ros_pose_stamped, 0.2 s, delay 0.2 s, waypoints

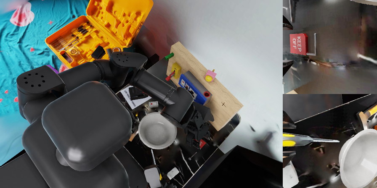R 177 -149 31, 41 43 -80, 87 -45 20, 40. L 432 -168 26, 10 -49 -87, 99 10 5, 55. Camera 33 -205 1086, 30 34 -89, 75 -66 0
right_pose: {position: {x: 0.1772, y: -0.1487, z: 0.0307}, orientation: {x: -0.795, y: -0.520, z: -0.305, w: 0.072}}
right_gripper: {position: 0.0399}
left_pose: {position: {x: 0.4316, y: -0.1676, z: 0.0257}, orientation: {x: 0.652, y: 0.713, z: -0.153, w: 0.209}}
left_gripper: {position: 0.0548}

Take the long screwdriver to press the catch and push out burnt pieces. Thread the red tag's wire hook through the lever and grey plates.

right_pose: {position: {x: 0.1810, y: -0.1467, z: 0.0209}, orientation: {x: -0.798, y: -0.515, z: -0.306, w: 0.071}}
right_gripper: {position: 0.0386}
left_pose: {position: {x: 0.4296, y: -0.1740, z: 0.0161}, orientation: {x: 0.650, y: 0.715, z: -0.158, w: 0.205}}
left_gripper: {position: 0.0560}
